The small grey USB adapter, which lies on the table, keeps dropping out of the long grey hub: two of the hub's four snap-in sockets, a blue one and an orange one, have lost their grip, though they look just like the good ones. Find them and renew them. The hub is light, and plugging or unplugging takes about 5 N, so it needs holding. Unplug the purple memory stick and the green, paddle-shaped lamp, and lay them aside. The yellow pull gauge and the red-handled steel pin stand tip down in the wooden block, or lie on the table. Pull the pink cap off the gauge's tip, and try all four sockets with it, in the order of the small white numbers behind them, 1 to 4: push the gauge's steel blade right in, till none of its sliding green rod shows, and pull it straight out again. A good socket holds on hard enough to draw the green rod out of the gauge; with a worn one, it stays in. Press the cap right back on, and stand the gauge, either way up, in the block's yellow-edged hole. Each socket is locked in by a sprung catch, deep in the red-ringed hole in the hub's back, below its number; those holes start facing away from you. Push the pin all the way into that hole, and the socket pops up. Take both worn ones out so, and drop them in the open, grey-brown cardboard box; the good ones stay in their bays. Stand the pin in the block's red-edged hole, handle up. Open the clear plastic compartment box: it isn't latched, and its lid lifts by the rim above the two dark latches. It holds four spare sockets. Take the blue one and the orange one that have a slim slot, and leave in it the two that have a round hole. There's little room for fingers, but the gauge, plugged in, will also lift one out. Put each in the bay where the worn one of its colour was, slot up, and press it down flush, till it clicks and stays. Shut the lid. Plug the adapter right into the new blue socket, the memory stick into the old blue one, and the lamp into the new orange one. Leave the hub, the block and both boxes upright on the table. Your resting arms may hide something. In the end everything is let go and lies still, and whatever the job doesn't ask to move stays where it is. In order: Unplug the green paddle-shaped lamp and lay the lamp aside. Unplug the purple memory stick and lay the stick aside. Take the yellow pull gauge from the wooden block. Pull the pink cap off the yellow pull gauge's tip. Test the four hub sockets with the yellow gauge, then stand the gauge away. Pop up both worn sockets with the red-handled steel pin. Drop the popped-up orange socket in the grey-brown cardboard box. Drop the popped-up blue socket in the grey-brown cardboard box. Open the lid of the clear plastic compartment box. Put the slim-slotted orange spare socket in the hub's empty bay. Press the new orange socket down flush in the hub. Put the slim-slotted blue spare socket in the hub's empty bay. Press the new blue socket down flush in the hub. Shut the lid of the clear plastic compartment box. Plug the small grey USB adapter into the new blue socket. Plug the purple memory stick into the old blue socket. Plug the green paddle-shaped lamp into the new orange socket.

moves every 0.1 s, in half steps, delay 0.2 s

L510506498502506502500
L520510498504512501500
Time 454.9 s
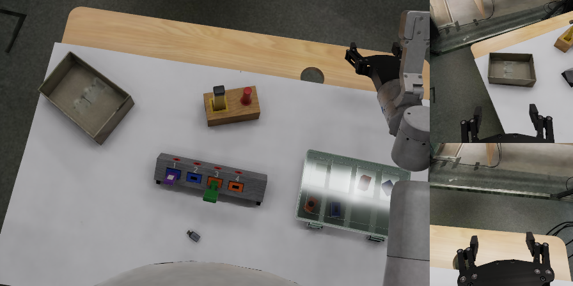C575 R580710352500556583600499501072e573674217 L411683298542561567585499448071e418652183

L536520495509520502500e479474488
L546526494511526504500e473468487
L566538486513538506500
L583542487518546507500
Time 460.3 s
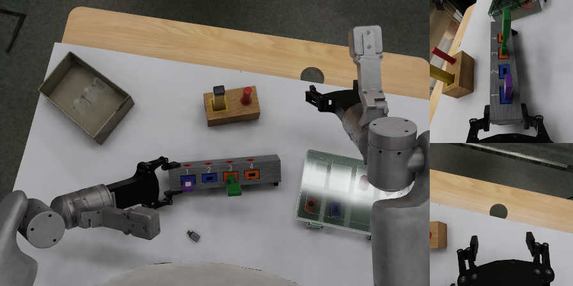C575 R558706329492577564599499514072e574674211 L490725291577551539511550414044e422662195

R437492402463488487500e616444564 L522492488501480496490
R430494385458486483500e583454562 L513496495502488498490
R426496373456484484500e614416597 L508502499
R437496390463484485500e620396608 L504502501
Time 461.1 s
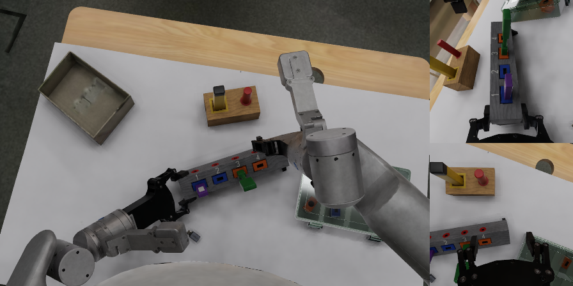C575 R535705304490592537597501524072e604654232 L494726288568550554528550418044e432659183

R459478463487492494500 Le487500505
R457480463489492494500
R455480466491490496500
R464484470491492498500
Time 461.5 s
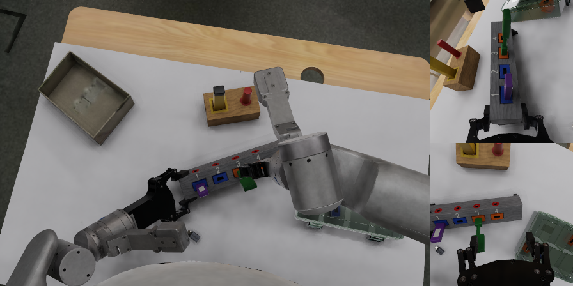C575 R529703293493597524596499528072e609636250 L494726288568550554528551418044e431659184

R471488477493494497500e479458541
R479492484496496499500e482462534
R481492487498496498500
R490496492
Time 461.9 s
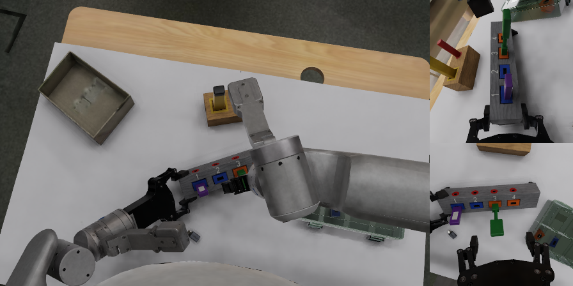C575 R522701287494598518595500532072e605627260 L494726288568550554528550418044e431659184

R495498495
Re501490504
hold
hold
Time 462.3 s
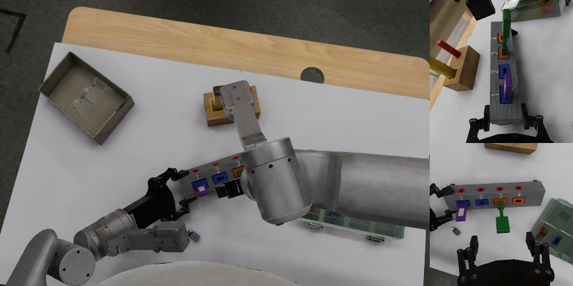C575 R521700285495598517594500533072e603624262 L494726288568550554528550418044e431659184

hold
hold
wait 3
R501514504500500502469
R503528508500502502469
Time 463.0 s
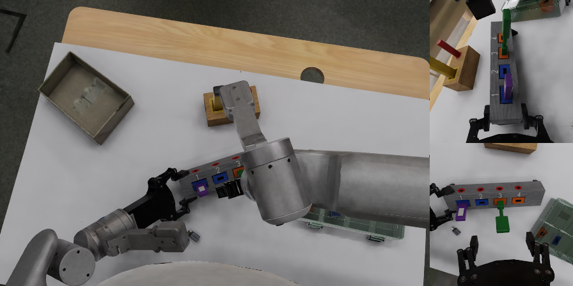C575 R521700285495598517594499533072e603623263 L494726288568550554528550418044e431659184

R508546511500502500478e498496502
R504556511500502502494e495496505
R505542513
R503530508
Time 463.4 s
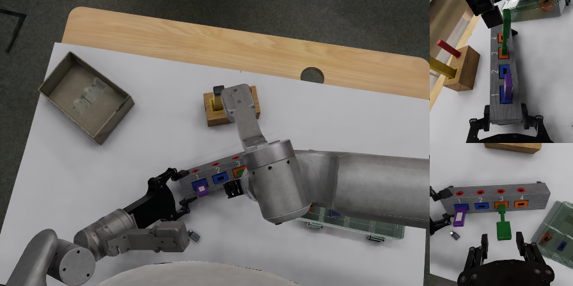C575 R520706286493598517594501533042e603624262 L494726288568550554528550418044e431659184

R501524504
R500522502
R500514502500500498491e492492510
R500510502500500498491e492488512
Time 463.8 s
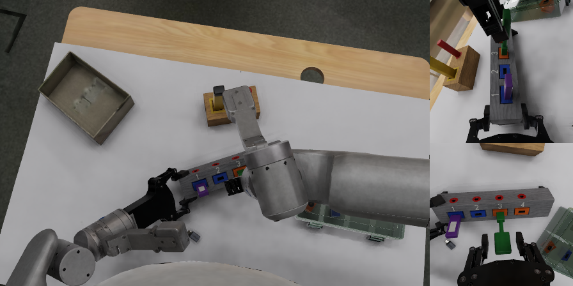C575 R521712288493598518595501532042e602625263 L494726288568550554528550418044e431659184

R501502506502500500494
hold
R502500502500500500466
R502500502500500500466
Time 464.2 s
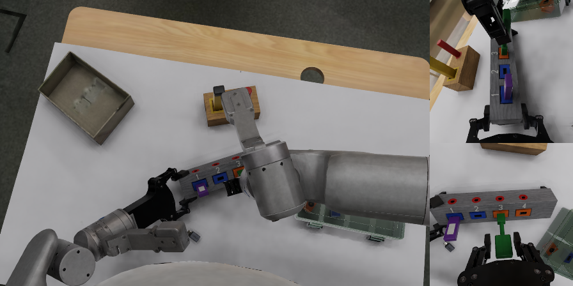C575 R520714288493598517595501532034e601624264 L494726288568550554528550418044e431659184

R502500502500500500478
R502500502500500500478
R502500502500500500478
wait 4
R502494500
R503488495
R502484491
R502482491
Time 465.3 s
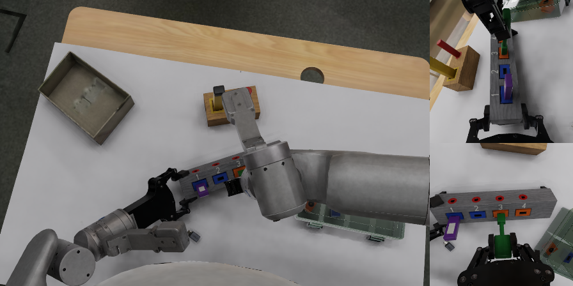C575 R521713288493598517594501533024e601623264 L495726288568550554528550418044e431659184

R504482491
R504482491e505478503
R504490487504500501490e508482501
R505498485509498502490
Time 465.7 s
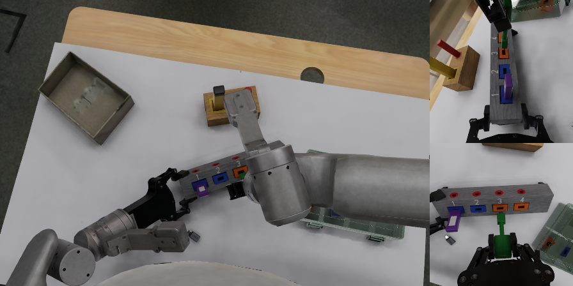C575 R521710286493598517595501533024e603622263 L495726288568550554528550418044e431659184

R507512472516498507490
R507522462520496510490
R506542442527494511490
R505554438535492514490e521542459
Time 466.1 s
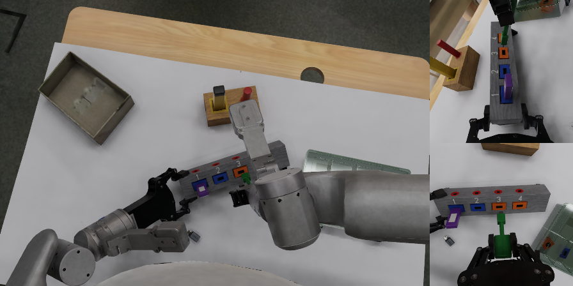C575 R522710284489595528594501534024e606622261 L495726288568550554528550418044e431659184

R499566431538488517490e518556452
R497568440542486521490
R498564447541488521490
R500556457536488518490e509568427
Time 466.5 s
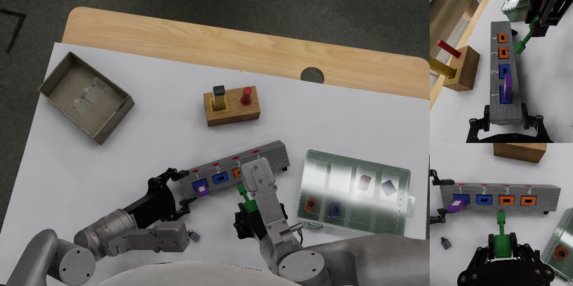C575 R522719277475580555591500541024e610630252 L495726288568550554528550418044e431659184

R499540472529490515490e511556427
R506536477523494514490
R500524488518496511490
R498520490511496506490e500526465
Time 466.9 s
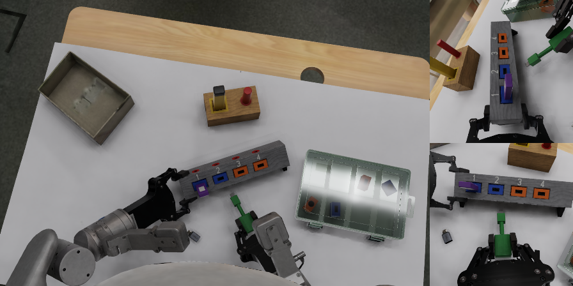C575 R521726272460558571587500549024e612642240 L495726288568550554528550418044e431659184

R493516493505496503490e502520467
R503520493
R501518496
R498516498
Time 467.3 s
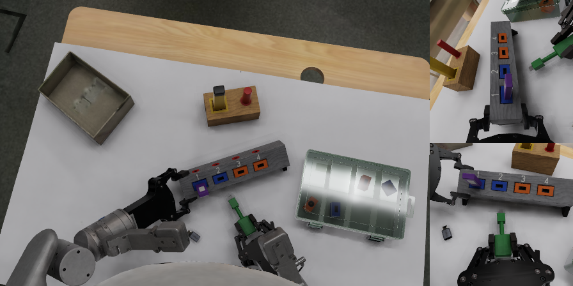C575 R520730271456551574586500551024e612646235 L495726288568550554528550418044e431659184

R494508499
R494502499e500508488
R496500499e502506487
hold
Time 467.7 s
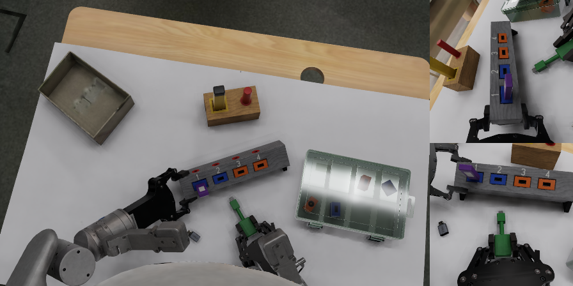C575 R520732271456551574586499551024e611647234 L495726288568550554528550418044e431659184

hold
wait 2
R500498500502500500514
R500498500502500500514
R500500500500502500512
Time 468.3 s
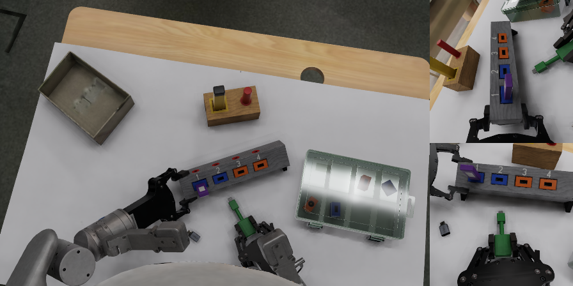C575 R520732271456550574586500551024e611648232 L495726288568550554528550418044e431659184

hold
hold
hold
hold
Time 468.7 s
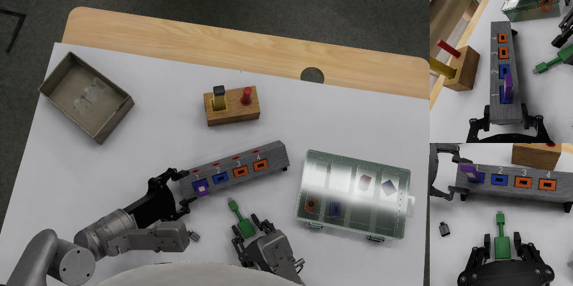C575 R520732271456550575586499551035e611648232 L495726288568550554528550418044e431659184

R502488498
R503476495
R505470495
R504470497498500498500
R497480505491500498500
R492488512489502494500e506490501
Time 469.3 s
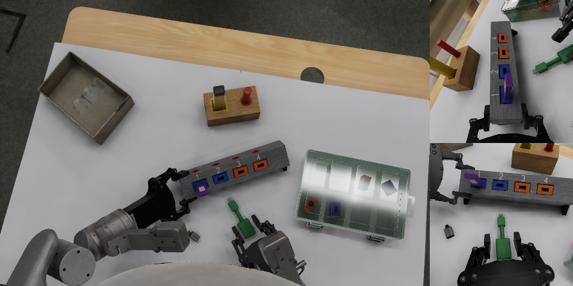C575 R520728270456551574586500551035e613646232 L495726288568550554528550418044e431659184

R480484522482502491500e500492512
R472480524474504491500
R458458534470504489500
R450446540465506486500
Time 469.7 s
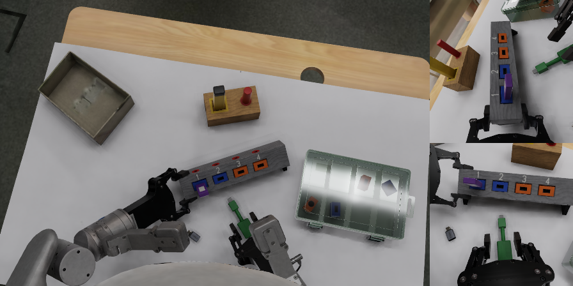C575 R519726271461563568587501549035e613644234 L495726288568550554528550418044e431659184

R445432541463508487500
R444426539463510489500
R455440531474506491500e449506552
R466460525482504493500
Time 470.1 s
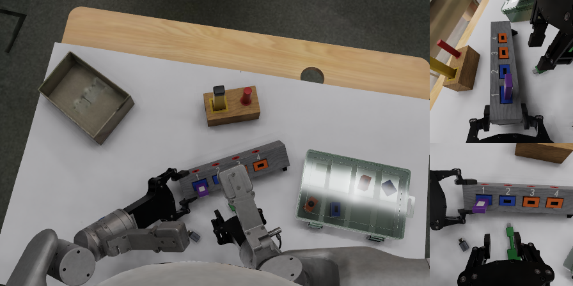C575 R512719276474584547591504542035e608643245 L495726288568550554528550418044e431659184

R482484512487504496500
R488490512496502499500
R497496505e490482524
R498498502498500498500e493476528
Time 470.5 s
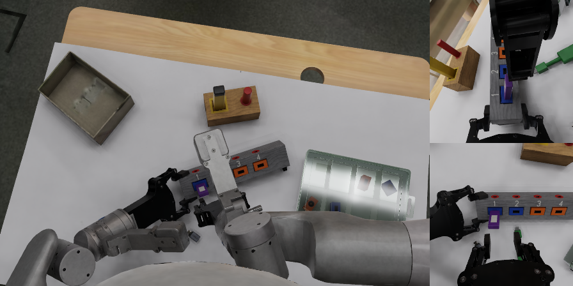C575 R506712280480591537592505538035e600644252 L495726288568550554528550418044e431659184

R499496506
R497498507
R496498503498500498500
R496498503e487476527
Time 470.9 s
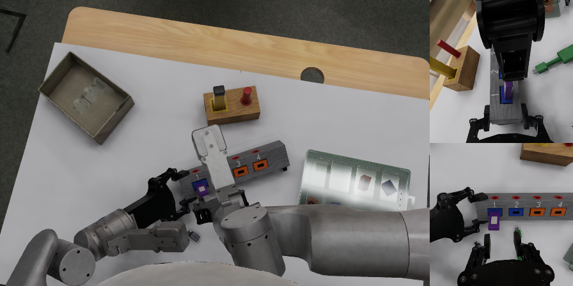C575 R506712280481591536593505537035e599641256 L495726288568550554528550418044e431659184

R492496510495502495500e479468539
R491494516493502493500
R485494519488502492500
R485498517486504490500e461468542
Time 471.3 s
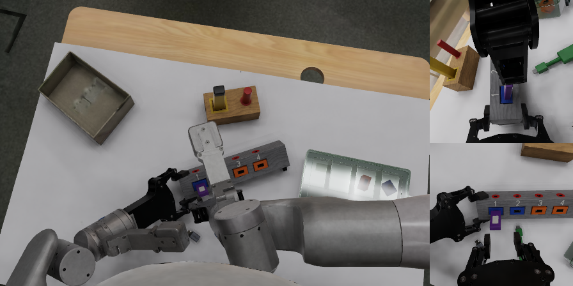C575 R505712280483593531593505536035e596638260 L495726288568550554528550418044e431659184

R481502520486504490500e456462547
R484502523488502490500
R489504516493502493500
R494502509495502497500
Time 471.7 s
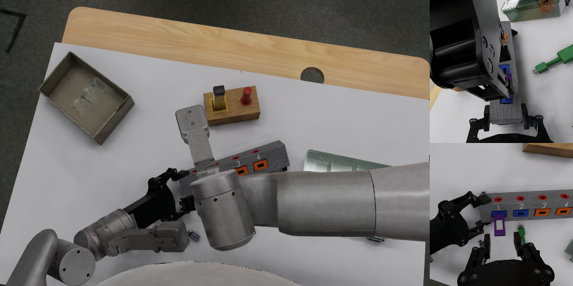C575 R502712282490597521594502533035e589633267 L495726288568550554528550418044e431659184

R498502502e488478514
Re492476514
R501498506
hold
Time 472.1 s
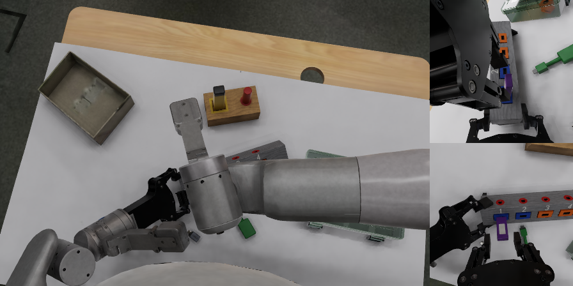C575 R501713284493598517595502532035e585632270 L495726288568550554528550418044e431659184

hold
hold
R500510502
R498522502
R498524502
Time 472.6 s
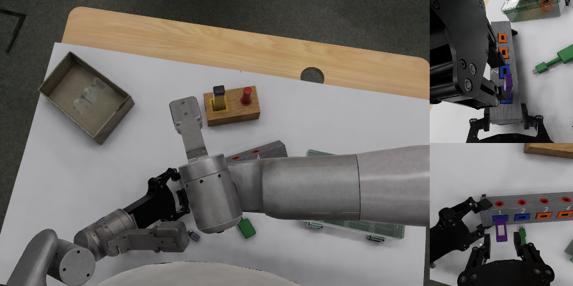C575 R501713284493598518595501532035e584630271 L495726288568550554528550418044e431659184

R498522500e491496506
R500518502e491492508
R501516506
R501512504500500498491
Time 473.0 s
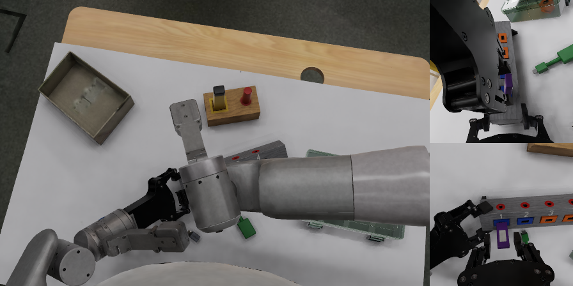C575 R500717284493598517595502532035e583631271 L495726288568550554528550418044e431659184

R500508500500500498491
R500504498500498500493
hold
R500500500500500500473
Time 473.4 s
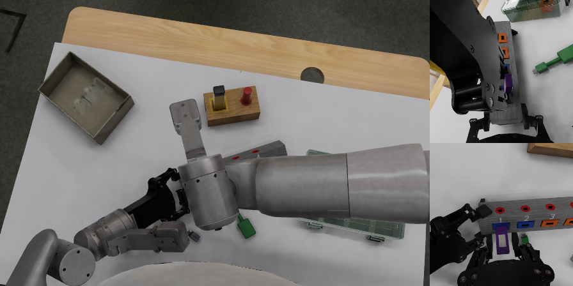C575 R500719285493598517595501532028e582630271 L495726288568550554528550418044e431659184

R502500500500500500473
R502500500500500500484
R502500500500500500484
R502500500500500500484
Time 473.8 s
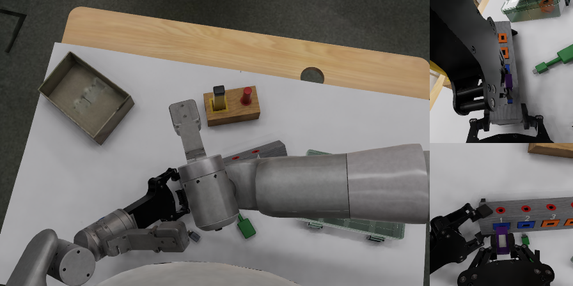C575 R500719285493598517595501532017e582630271 L495726288568550554528550418044e431659184

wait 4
R501494496
R503488493
R502486491
R504484489
R504486489504500501490
R506490489507498503490
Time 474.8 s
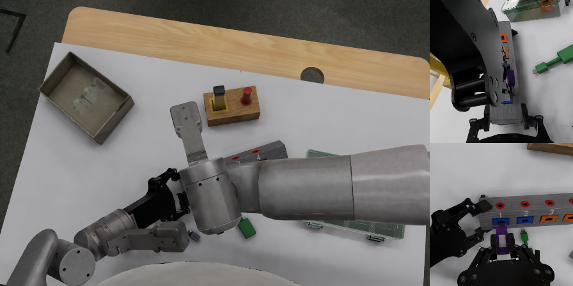C575 R501717283493598517595501533017e584630271 L495726288568550554528550418044e431659184

R511502482511492506490e520484498
R514508477516490509490e528484495
R520514468523486514490
R523522459528482517490
